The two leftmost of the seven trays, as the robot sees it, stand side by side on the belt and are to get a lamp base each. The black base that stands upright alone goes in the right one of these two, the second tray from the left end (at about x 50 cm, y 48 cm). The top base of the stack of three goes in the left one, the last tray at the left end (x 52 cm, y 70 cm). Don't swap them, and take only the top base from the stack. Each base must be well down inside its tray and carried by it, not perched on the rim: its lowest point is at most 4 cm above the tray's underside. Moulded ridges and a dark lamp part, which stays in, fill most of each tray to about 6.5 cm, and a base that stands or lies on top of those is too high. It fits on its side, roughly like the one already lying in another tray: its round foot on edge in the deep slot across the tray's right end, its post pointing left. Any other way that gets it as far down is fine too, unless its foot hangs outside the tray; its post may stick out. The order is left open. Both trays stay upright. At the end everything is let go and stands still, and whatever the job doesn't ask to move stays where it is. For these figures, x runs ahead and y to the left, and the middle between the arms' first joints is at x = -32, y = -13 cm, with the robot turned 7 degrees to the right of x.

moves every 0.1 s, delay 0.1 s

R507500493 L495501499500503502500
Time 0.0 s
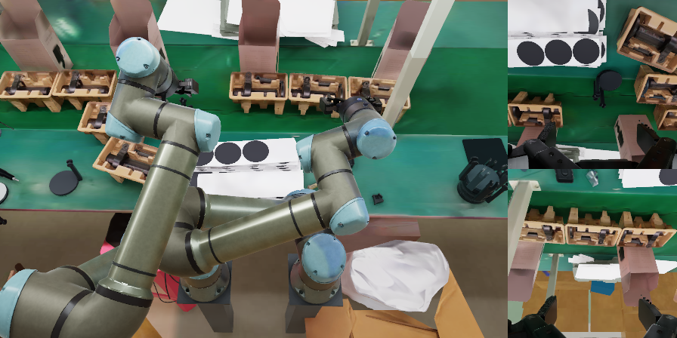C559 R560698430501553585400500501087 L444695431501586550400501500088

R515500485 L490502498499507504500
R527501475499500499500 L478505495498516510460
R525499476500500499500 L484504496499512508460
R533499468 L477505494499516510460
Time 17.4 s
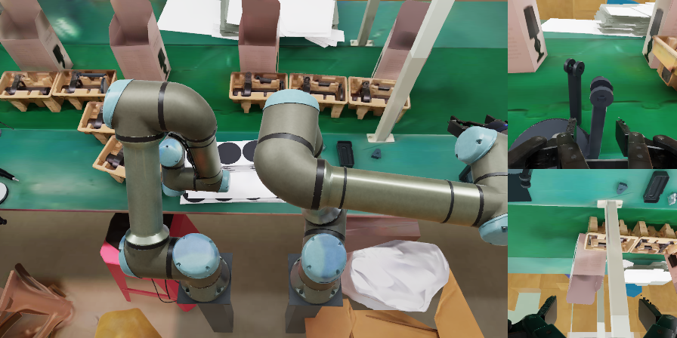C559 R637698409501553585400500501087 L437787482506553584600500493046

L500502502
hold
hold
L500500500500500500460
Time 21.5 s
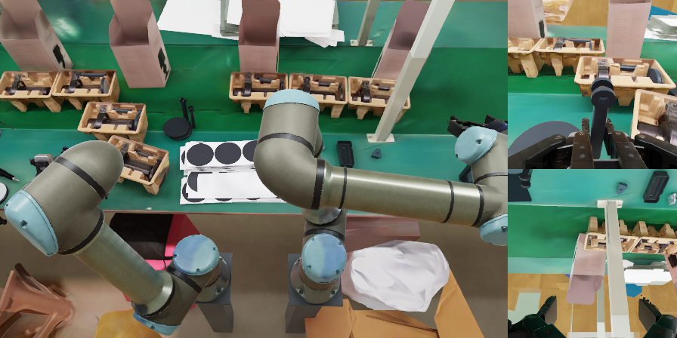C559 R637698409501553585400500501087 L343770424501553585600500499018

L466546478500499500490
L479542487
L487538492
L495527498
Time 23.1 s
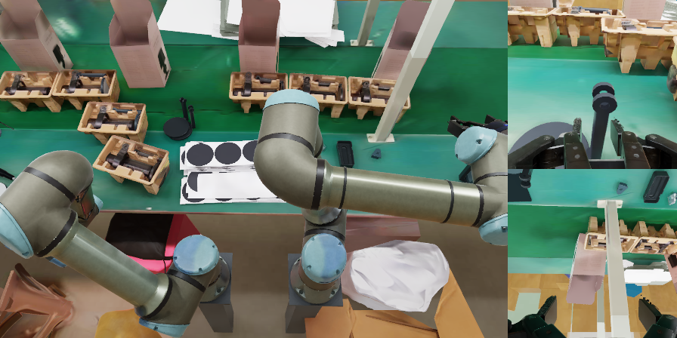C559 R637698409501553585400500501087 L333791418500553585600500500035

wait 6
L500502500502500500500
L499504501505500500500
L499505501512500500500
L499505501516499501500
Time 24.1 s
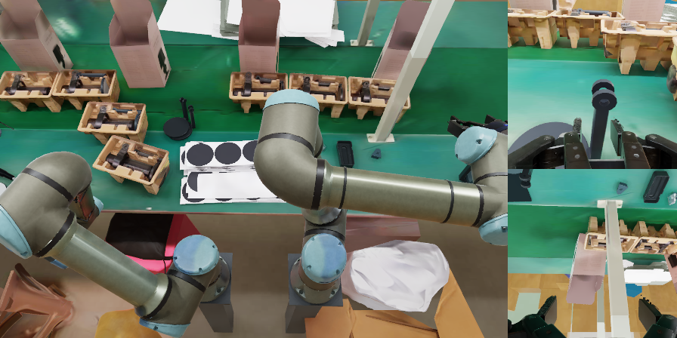C559 R637698409501553585400500501087 L333792418500548588600500500035

L500505500519499500500
L500506500519500500500
L500505500515500500500
L500504499511500500500
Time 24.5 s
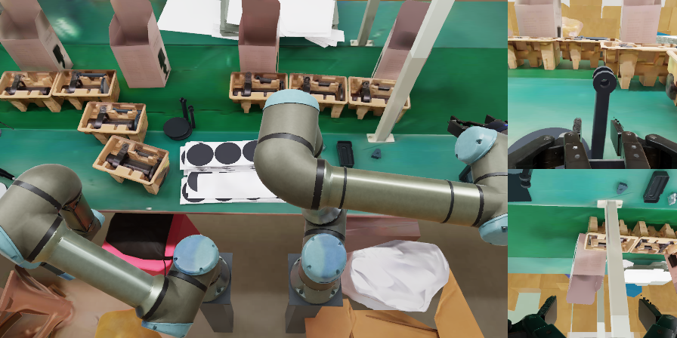C559 R637698409501553585400500501087 L333794419499526597600500501035

L500501499505500500500
hold
hold
hold
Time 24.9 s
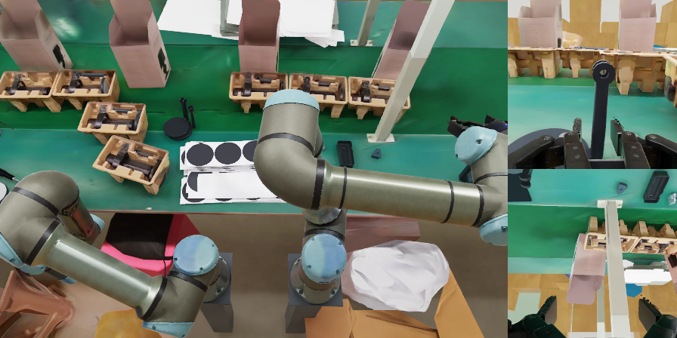C559 R637698409501553585400500501087 L333795418500522598600500501035

hold
L500500500500500500466
L500500500500500500466
L500500500500500500466
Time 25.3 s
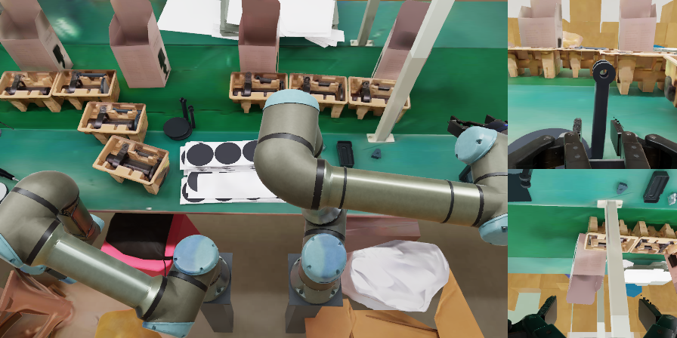C559 R637698409501553585400500501087 L333795418500522598600500501020

L500500500500500500480
L500500500500500500483
L500500500500500500483
L500500500500500500483
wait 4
L500495500
L500489500
L498477505499499498490
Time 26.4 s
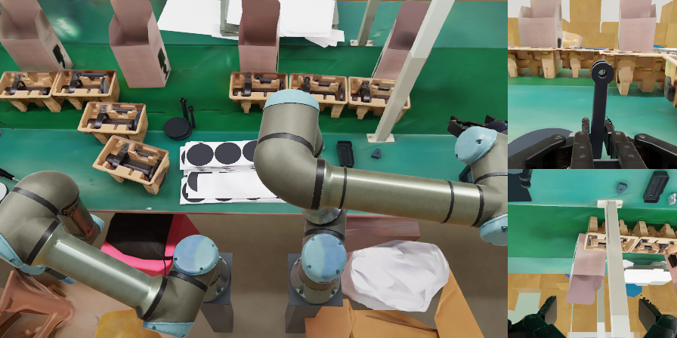C559 R637698409501553585400500501087 L333793418500522598600500501018

L496469510499499496490
L490464524498498490490
L485464534498498486490
L479468548496496480490
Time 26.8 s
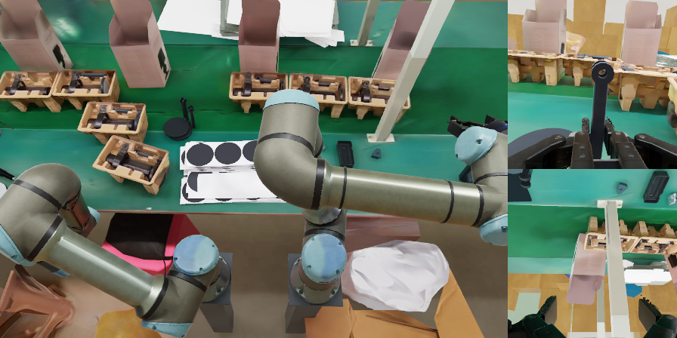C559 R637698409501553585400500501087 L330782425500524597599489503018

L477471554496495477490
L476474559495494475490
L475474559496494475490
L475474559495494475490
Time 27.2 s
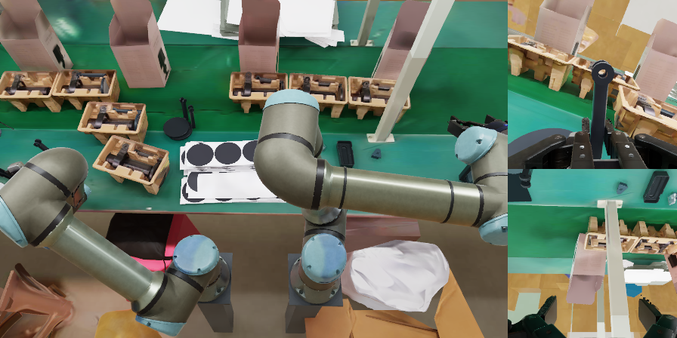C559 R637698409501553585400500501087 L321773445501530595591461511018

L475474559495493475490
L475473560495493475490
L474472561495492474490
L474473561495492474490
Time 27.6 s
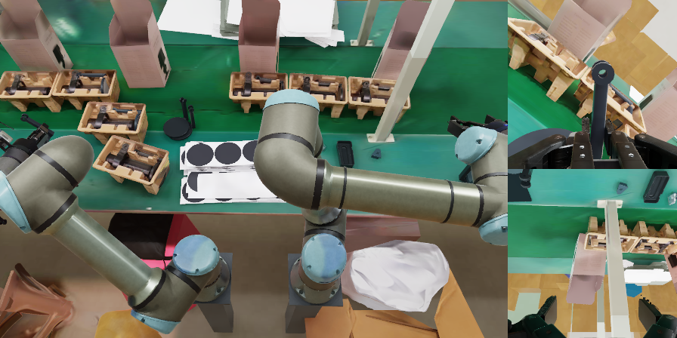C559 R637698409501553585400500501087 L312763467503535593573435522018

L475476559494492475490
L475477559494491476490
L475477559494491476490
L476477559494490475490
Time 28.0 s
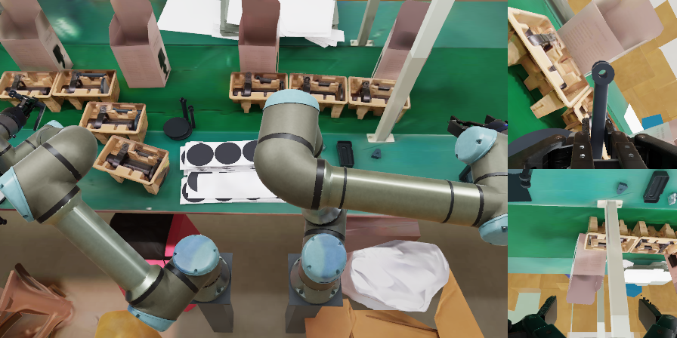C559 R637698409501553585400500501087 L303754488505541591547419535018

L476477559494491476490
L479480553494491478490
L480482547495492481490
L487488532497494487490
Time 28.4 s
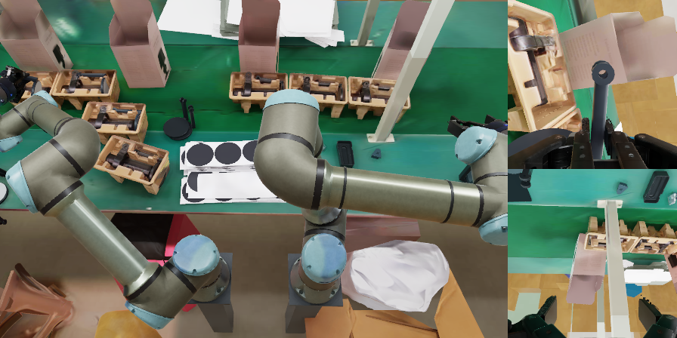C559 R637698409501553585400500501087 L295746507507546588518412545018

L491492523498496491490
L497498510499499496490
L499499505
hold
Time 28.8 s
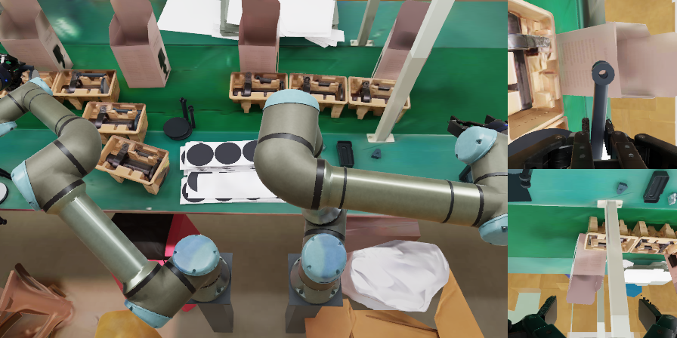C559 R637698409501553585400500501087 L292744513508547588510412547018

hold
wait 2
L500502509
L500504517499499500490
L500509534
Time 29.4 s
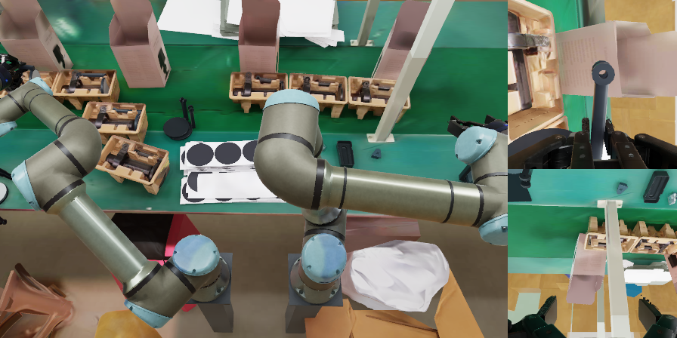C559 R637698409501553585400500501087 L292744515508547588510412547018

L500512545497498500490
L499521545
L498526536
L496538520
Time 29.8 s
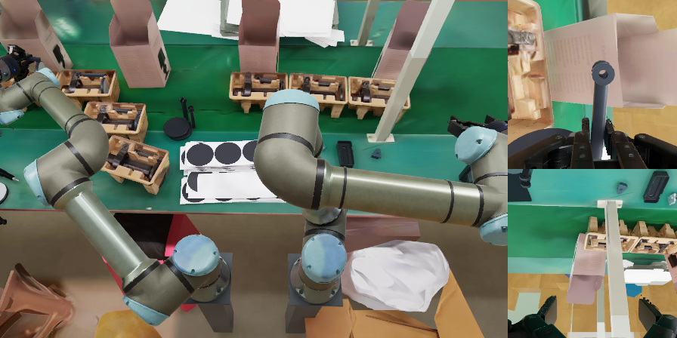C559 R637698409501553585400500501087 L292750530506550587510413549018

L495542511
L494545503
L494541501
L494535500
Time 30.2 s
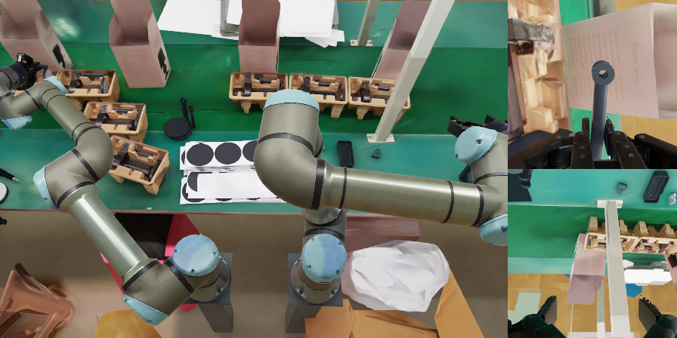C559 R637698409501553585400500501087 L290765532506550587509413549018

L496530500
L497521500
L498516500
L498507500
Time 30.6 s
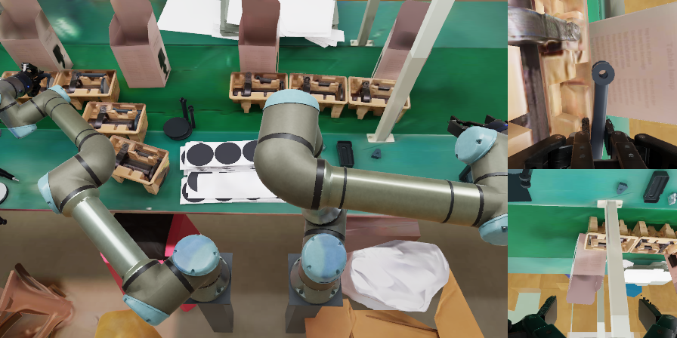C559 R637698409501553585400500501087 L289774533506550587509413549018

L499503500
hold
hold
hold
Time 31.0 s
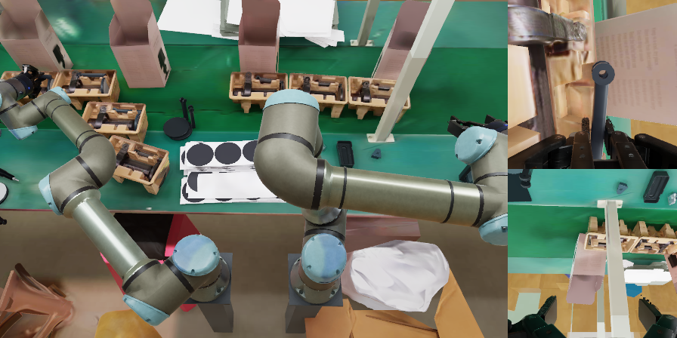C559 R637698409501553585400500501087 L289775533506550586509413549018

hold
L500499500500500501514
L500499500500500501511
L499499500500500500511
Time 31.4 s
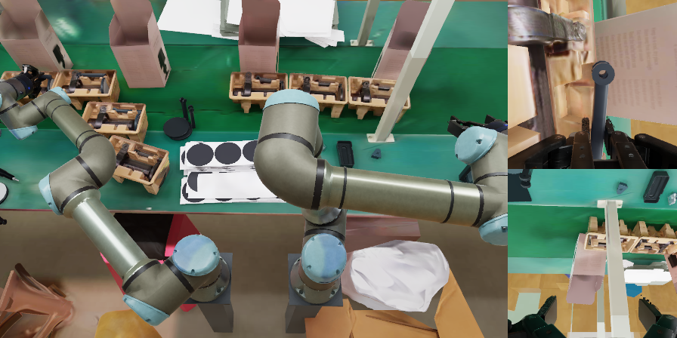C559 R637698409501553585400500501087 L289775532506550586510414549023

L500498500500500500505
hold
L500505499
L499497501
